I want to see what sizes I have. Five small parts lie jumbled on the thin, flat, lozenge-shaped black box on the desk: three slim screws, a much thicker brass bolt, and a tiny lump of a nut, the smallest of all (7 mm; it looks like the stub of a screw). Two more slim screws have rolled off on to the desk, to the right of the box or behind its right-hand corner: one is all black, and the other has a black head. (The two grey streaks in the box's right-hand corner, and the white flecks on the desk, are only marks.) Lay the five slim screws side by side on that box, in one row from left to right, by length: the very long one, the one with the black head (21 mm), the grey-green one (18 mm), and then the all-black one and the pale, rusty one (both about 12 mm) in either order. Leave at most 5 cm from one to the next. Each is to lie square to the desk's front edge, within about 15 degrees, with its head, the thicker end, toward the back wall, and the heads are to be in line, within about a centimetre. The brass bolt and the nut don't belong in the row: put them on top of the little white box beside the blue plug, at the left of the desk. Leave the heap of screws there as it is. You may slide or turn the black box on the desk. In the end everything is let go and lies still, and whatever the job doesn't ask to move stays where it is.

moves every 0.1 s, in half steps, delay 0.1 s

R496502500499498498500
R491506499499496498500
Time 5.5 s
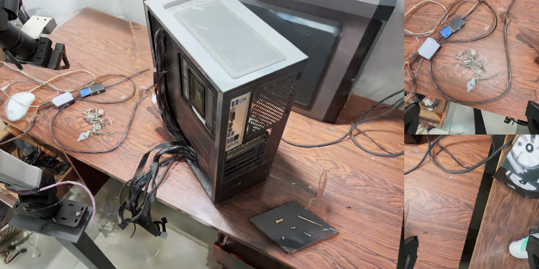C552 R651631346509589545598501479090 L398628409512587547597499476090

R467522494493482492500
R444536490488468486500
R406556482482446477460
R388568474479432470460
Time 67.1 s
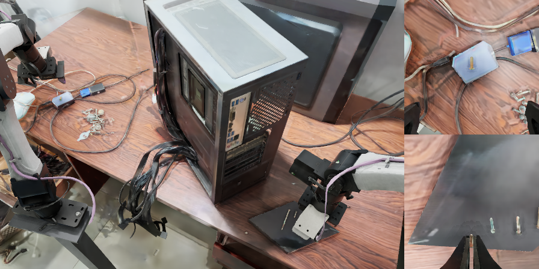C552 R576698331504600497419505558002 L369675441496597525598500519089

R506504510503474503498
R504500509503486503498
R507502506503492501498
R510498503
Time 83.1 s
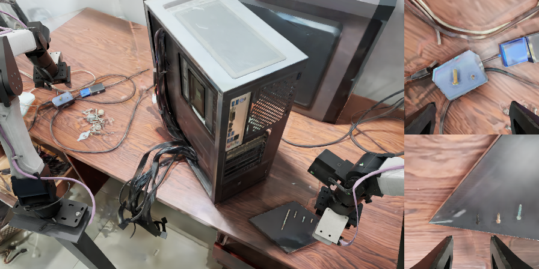C552 R585692330501600502414500551041 L374682445496597525598499519071

R637430449491570495538 L507466474497500499510
R631440445489566494529 L505478481
R617450442486560493511 L505478485
R581472448484540493500 L504476490
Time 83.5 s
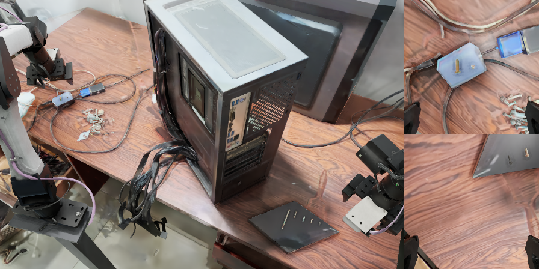C552 R604679328499600505436496577089 L375678443496597524598500519089

R553486459485526495500 L503476490
R526494472490514496500 L503478492
R510498483495506498500 L502482495
R504496490 L503492497
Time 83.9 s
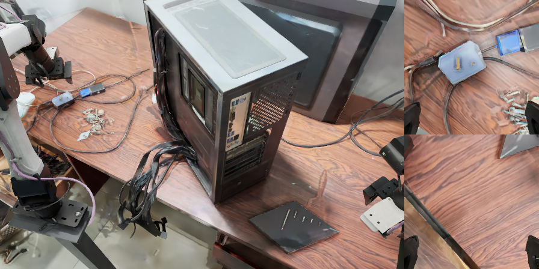C552 R612677323502600499447502585089 L375676442496597525598499519089

R503498492
R504498494 L502506499
R502498495 L502506499
R502498495 L502506499
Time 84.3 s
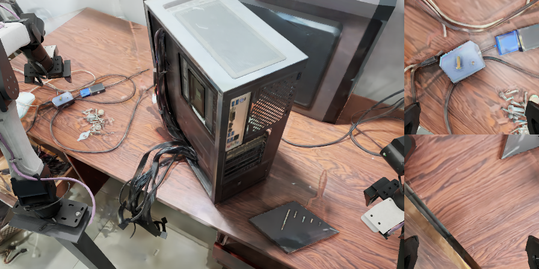C552 R613677322502600499447502585089 L375675442496597525598499519089

R502500495 L502506499
L502506499
L502506499
L502506499
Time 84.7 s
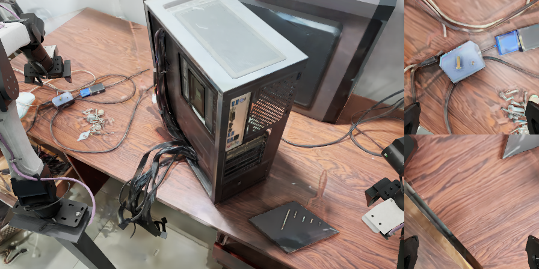C552 R613677322502600499448502586089 L375675442496597525598499519089

L502506499
L500504500
hold
hold
